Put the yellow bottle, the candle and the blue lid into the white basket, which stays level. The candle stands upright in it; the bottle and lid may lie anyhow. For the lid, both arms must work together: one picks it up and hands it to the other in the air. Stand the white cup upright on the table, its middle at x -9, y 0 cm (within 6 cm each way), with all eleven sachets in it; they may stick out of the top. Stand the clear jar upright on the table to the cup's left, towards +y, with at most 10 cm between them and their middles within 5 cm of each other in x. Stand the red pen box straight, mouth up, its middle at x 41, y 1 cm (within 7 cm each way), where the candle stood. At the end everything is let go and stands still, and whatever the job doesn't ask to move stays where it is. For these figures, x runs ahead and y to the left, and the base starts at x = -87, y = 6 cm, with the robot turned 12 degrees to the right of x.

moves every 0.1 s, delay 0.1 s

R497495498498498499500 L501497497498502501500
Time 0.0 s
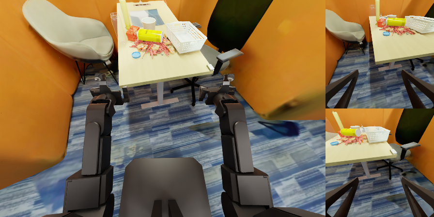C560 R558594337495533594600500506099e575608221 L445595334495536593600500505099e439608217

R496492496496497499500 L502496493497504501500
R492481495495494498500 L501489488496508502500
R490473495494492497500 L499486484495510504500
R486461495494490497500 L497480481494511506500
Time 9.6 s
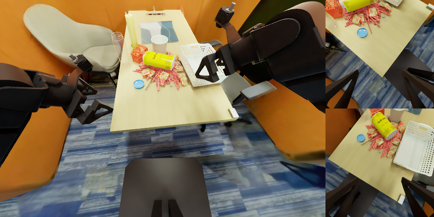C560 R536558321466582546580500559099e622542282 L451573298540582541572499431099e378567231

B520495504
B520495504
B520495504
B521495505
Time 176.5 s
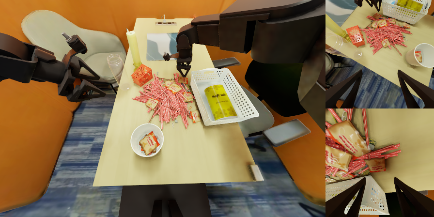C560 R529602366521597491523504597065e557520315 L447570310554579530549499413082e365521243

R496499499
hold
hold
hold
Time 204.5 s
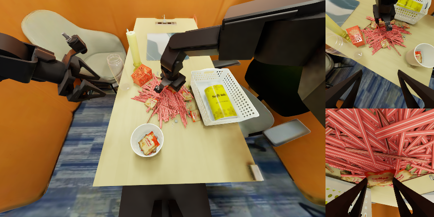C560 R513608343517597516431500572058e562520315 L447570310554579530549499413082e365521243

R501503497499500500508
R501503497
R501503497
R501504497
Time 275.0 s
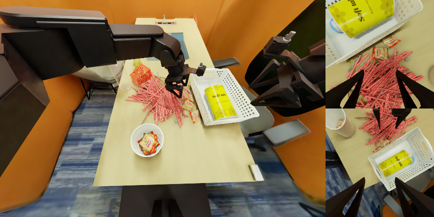C560 R562562297466593515540500592069e641508244 L521594325538591482459499409074e435527311

L504505499
L503505500
L503504500
L503504500
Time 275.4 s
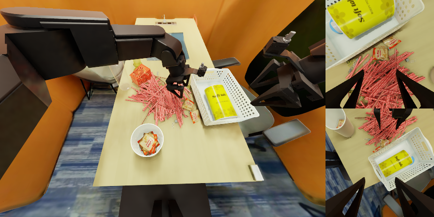C560 R562562297466593515540500592069e641508244 L521594325538591482459499409074e436527311

L503503499
L503501499
hold
hold
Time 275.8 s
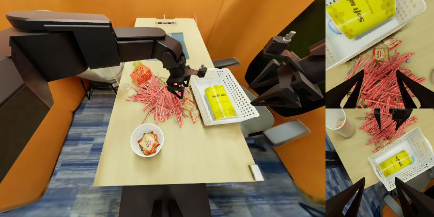C560 R562562297466593515540500592069e641508244 L522595325538590481459498409074e437529311

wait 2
L503506497499500498500
L506512495499500497500
L508516492498500497500
L508515491499500496500
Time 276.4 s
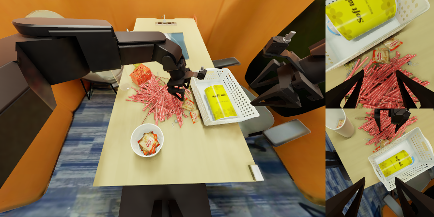C560 R562562297466593515540500592069e641508244 L524598324541589481459499409074e437531311

L508513494
L507513493
L507512494
L508512495
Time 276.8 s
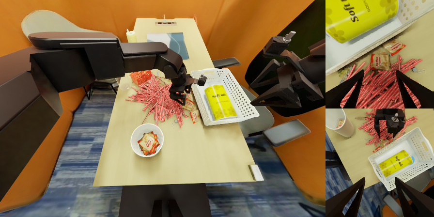C560 R562562297466593515540500592069e641508244 L527604322544588481459500409074e438537310

L506512497
L504513498
L502508498
L502507498
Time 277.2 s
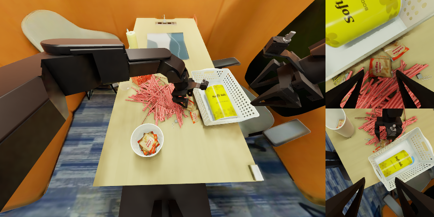C560 R562562297466593515540500592069e641508244 L530608321544588480459500409074e441540310

L502508498
L502508498
L502508497
L501508498
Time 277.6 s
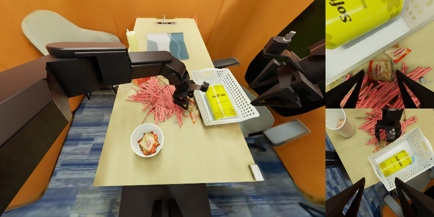C560 R562562297466593515540500592069e641508244 L531610320545587481459500409074e442542310

L501508498
L500508497
L500507498
L500505498
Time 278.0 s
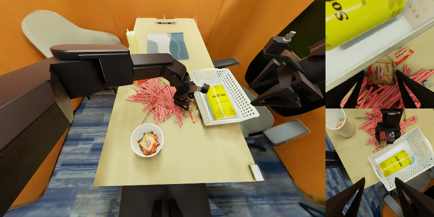C560 R562562297466593515540500592069e641508244 L532612320545587481459501409074e443543310

L499504499
L499502499
L498503499
L498503499
L498502499
hold
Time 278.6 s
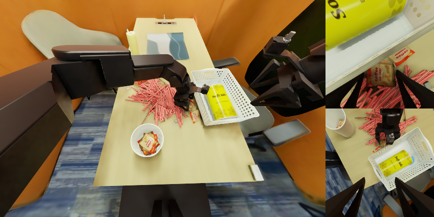C560 R562562297466593515540500592069e641508244 L532613320544588481459500409074e443543310

hold
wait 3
L500499500500500500495
L500499500500500500495
L500500500500500500495
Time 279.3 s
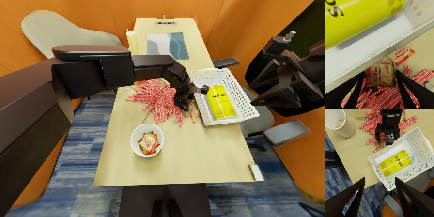C560 R562562297466593515540500592069e641508244 L532613320544588480459500409070e444543310

L500499500500500500495
L500499500500500500495
L500499500500500500495
L500499500500500500495
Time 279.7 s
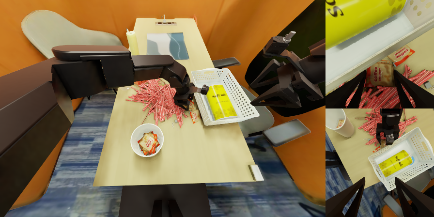C560 R562562297466593515540500592069e641508244 L532613320544588480459500409062e444543310

L500500500500501500495
L500499500500501500495
L500500501500500500495
L500500501500500500495
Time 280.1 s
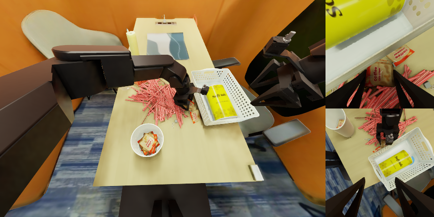C560 R562562297466593515540500592069e641508244 L532613319544588480459500409060e444543310

L500500501500500500508
hold
hold
hold
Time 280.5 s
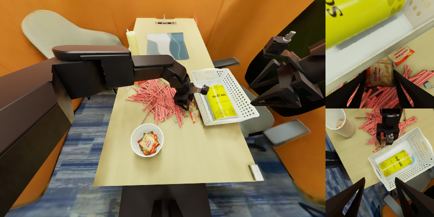C560 R562562297466593515540500592069e641508244 L532613320544588480459500409060e444543310

L500498502
L500495502
L500492502
L500489501
L498485502
L496483503
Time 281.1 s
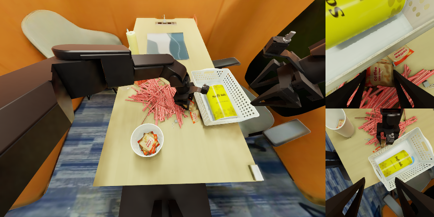C560 R562562297466593515540500592069e641508244 L531612320543588480459499409060e444542310

L492480503
L490478504
L486475508
L484475510
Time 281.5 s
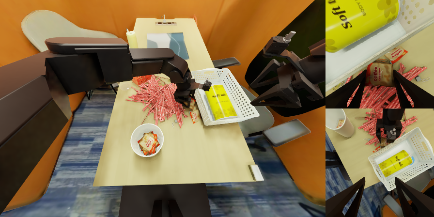C560 R562562297466593515540500592069e641508244 L530606320543588479458499409060e442538311

L486476508
L488479506
L492486503
L494491503
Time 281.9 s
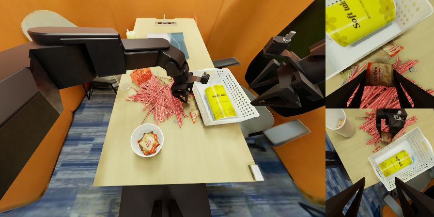C560 R562562297466593515540500592069e641508244 L527600322543588479458499409060e439534311

L495494501
L495494501
L495494501
L495494502
L496496503
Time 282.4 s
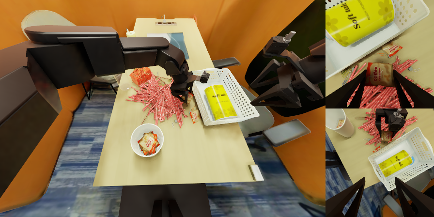C560 R562562297466593515540500592069e641508244 L527599322543588479458499409060e438534311

L498497502
L499498500
hold
hold
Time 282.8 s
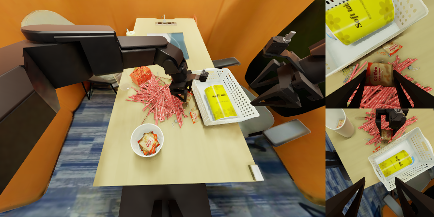C560 R562562297466593515540500592069e641508244 L526599322544588480458500409060e437533311

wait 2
L496497496501500501500
L491494491501500503500
L483489482502501504500
L479487476503502506500
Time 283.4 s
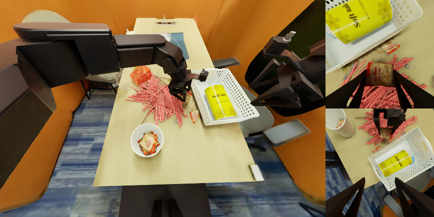C560 R562562297466593515540500592069e641508244 L524596321542589481460500409060e434532310

L476487469503504507500
L477488467504504507500
L478487467503504506500
L476489466503504507500
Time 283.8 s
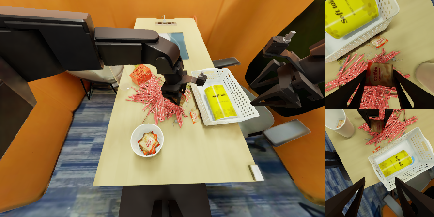C560 R562562297466593515540500592069e641508244 L514589310532593485458500409060e425525308

L477491467503503507500
L477492465503504507500e485494495
L476494465503504508500e487495495
L478495464502503507500
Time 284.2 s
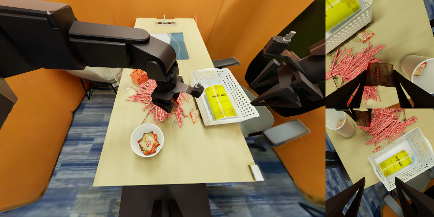C560 R562562297466593515540500592069e641508244 L505586299521597490457500410060e420521306

L478495466503503507500
L476499465503504507500
L475501465503504507500
L477501467503503507500e502480499
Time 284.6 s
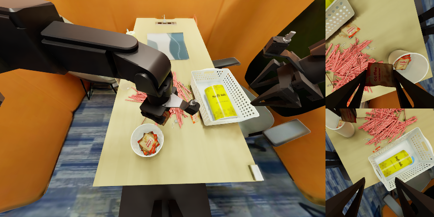C560 R562562297466593515540500592069e641508244 L497584288513599493455500410060e416518305

L485501477502503505500e506476501
L486501483503504505500
L489503483502502504500
L489504481501503504500e510487502
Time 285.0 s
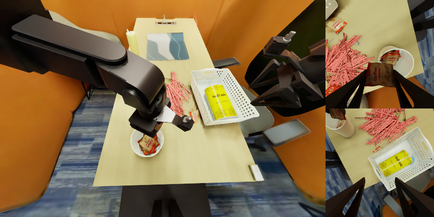C560 R562562297466593515540500592069e641508244 L490584279505600497455499411061e417511304

L492503485501503503500e512482502
L492501491503503504500
L496502489501503502500
L497503490501504502500
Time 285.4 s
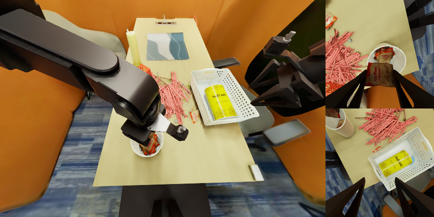C560 R562562297466593515540500592069e641508244 L487584275502600498455499411061e418507304

L497503492501503502500e514488503
L497503491501503502500e516486503
L496501492502504503500
L499502492501503502500
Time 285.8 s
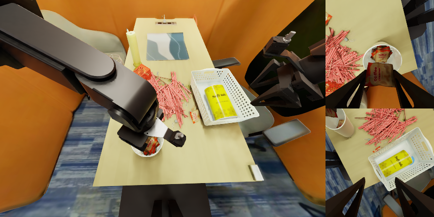C560 R562562297466593515540500592069e641508244 L485584273500600499455499411061e420504305

L501503496
L502503497
L502503498
L502503498
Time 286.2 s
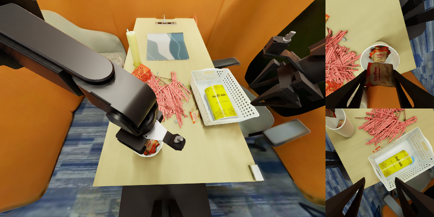C560 R562562297466593515540500592069e641508244 L485584272499600499454499411061e421504305

L502502498
L501502498
hold
hold
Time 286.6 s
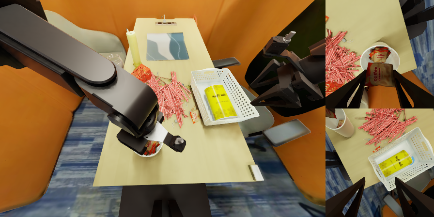C560 R562562297466593515540500592069e641508244 L485585272499600500453499412061e422504305

hold
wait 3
L501504501
L502508502
L502511502
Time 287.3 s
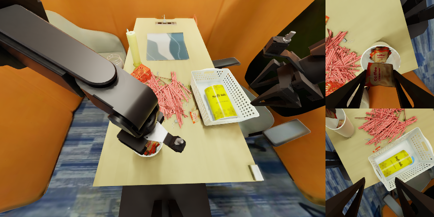C560 R562562297466593515540500592069e641508244 L485585273499600501452500412061e422504306

L502512502
L502512503
L501511503
L501508502
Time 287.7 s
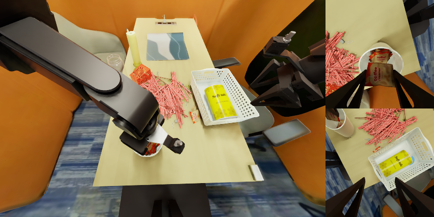C560 R562562297466593515540500592069e641508244 L485589273499600501451500413061e423507307

L501507502
L501508502
L501507502
L501507502
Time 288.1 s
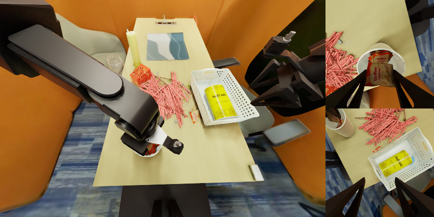C560 R562562297466593515540500592069e641508244 L485591273499600500451500413061e423510307

L502507502e497512501
L501508501e496514501
L502506502
L502502505500498499514
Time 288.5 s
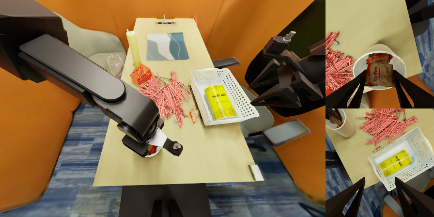C560 R562562297466593515540500592069e641508244 L485594272498600500451499413061e424513307

L502501505500498499505
L501501504
L501501504500498499495
L501501504
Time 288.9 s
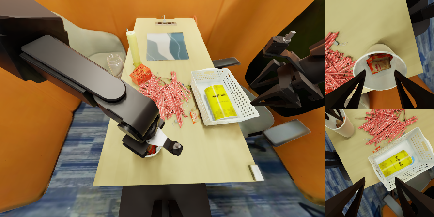C560 R562562297466593515540500592069e641508244 L485594272498600500451499413065e424513307

L501500503
L500500502
hold
hold
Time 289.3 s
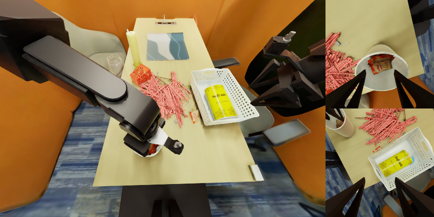C560 R562562297466593515540500592069e641508244 L486594273499600500451499413065e423513307

hold
hold
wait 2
L500496503
L500493506
